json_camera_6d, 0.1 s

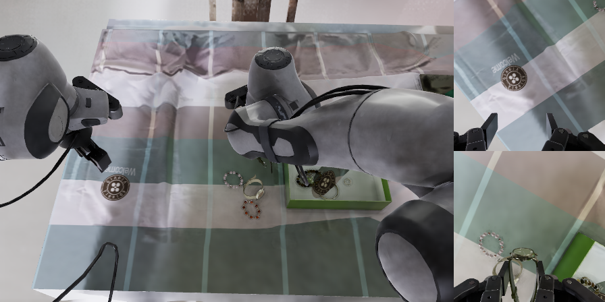R 86 -9 955, 0 47 88, 88 -42 22, 36. L -305 20 797, 0 48 88, 80 53 -29, 63. Camera 964, 0 -48 -88
{"right": {"position": [0.086, -0.009, 0.955], "rotation": [-0.470, -0.779, 0.415, 0.883, -0.416, 0.218], "gripper": 0.036}, "left": {"position": [-0.305, 0.020, 0.797], "rotation": [0.600, -0.701, 0.386, 0.800, 0.526, -0.289], "gripper": 0.063}}

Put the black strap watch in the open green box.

{"right": {"position": [0.137, -0.002, 0.934], "rotation": [-0.483, -0.766, 0.424, 0.876, -0.422, 0.234], "gripper": 0.000}, "left": {"position": [-0.305, 0.020, 0.797], "rotation": [0.600, -0.701, 0.386, 0.800, 0.526, -0.289], "gripper": 0.062}}
